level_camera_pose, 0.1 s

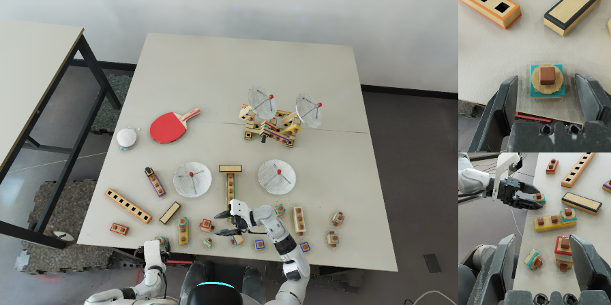R -28 895 201, -94 34 -10, -3 20 98, 51. L -250 1036 168, -11 53 84, 99 0 13, 56. Camera 1050, 1 88 47, 100 -1 0
R493724300406534490497520598051 L437759292489553584599500513056

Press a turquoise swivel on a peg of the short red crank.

R493724300406534490497520598052 L437760294488552585599500513053
